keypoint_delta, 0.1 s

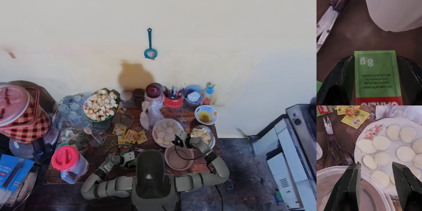R 105 1051 449, -67 62 41, 53 0 85, 37. L -139 1166 345, 69 71 15, 22 -1 -97, 51. Camera 1190, 0 83 55, 100 -1 0

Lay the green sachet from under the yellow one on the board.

R500500500502500503497500496 L500500500497500510502500491
